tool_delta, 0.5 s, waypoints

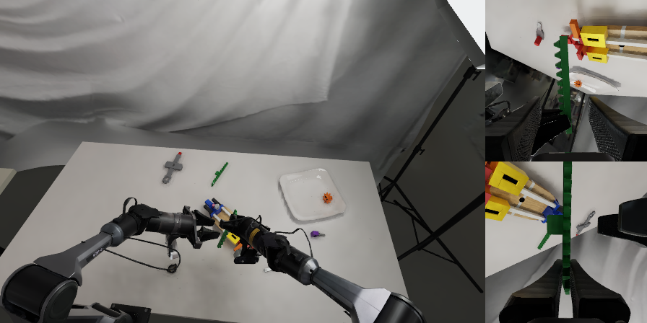R -5 725 366, -48 57 67, -84 -53 -14, 7. L -72 739 340, 83 54 13, -36 34 87, 50. Camera 919, 2 77 64, 100 -3 0

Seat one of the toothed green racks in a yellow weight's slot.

R500500500501500500493 L495502498501499493501
